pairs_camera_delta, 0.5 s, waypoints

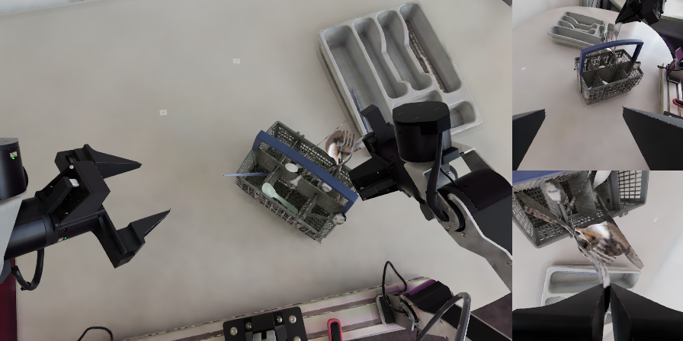R 198 -57 574, -11 -40 91, -56 -73 -38, 4. L -157 29 476, 59 -21 78, 57 79 -22, 87. Camera 761, 0 -26 -97

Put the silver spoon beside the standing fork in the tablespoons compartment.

R: position x=+78 y=-24 z=-80 rotation rx=+2.9 ry=-1.3 rz=+7.6 grip=-4 | L: position x=+0 y=+0 z=+0 rotation rx=+0.0 ry=+0.0 rz=-0.1
